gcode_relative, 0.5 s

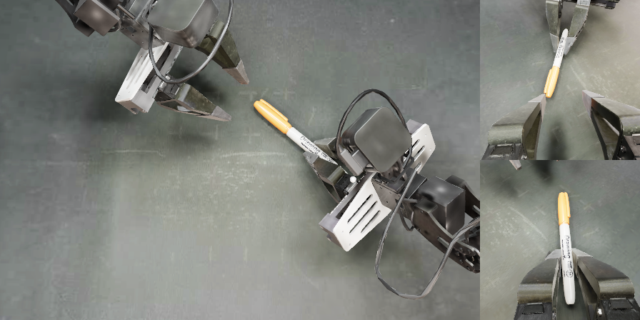R 87 -101 11, 55 62 -56, 75 -66 0, 11. L 140 4 61, -35 -74 -58, -91 42 1, 44. Camera -126 -11 708, 28 0 -96, 2 -100 1

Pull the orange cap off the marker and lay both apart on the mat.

T1 G91 G1 X0.0 Y1.8 Z50.4 A-0.1 B0.4 C13.2 S0.0
T2 G91 G1 X0.0 Y0.0 Z0.0 A0.0 B0.0 C0.0 S43.8
